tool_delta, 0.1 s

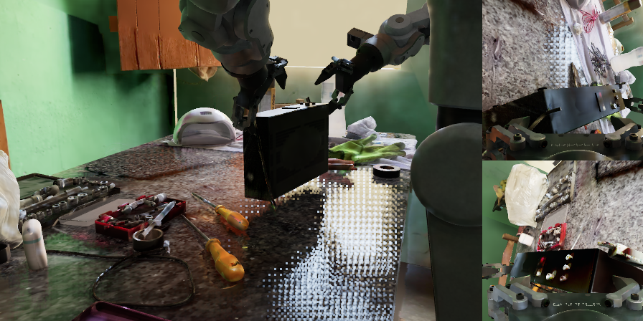R 166 113 955, -74 51 -44, 17 78 61, 102. L 52 111 791, 26 56 79, 50 -78 38, 102. Camera 304, 0 25 97, 100 0 0

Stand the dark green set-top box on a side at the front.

R496483503504499500499 L496516503495499500500
